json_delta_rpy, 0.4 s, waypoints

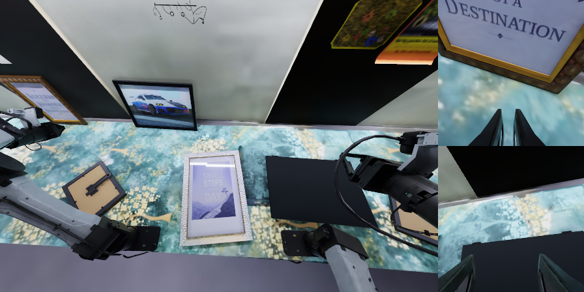R 206 -346 236, 81 -2 -59, -12 -98 -13, 59. L 417 758 54, 74 21 -64, 30 -95 4, 13. Camera 64 1 553, 48 2 -88, 2 -100 -1

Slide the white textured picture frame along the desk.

{"right": {"rotation": {"roll": 0.0, "pitch": -0.1, "yaw": -0.1}, "grip": 0.61}, "left": {"position": {"x": -4.7, "y": -59.0, "z": 19.8}, "rotation": {"roll": 0.5, "pitch": 6.5, "yaw": -0.4}, "grip": 0.19}}
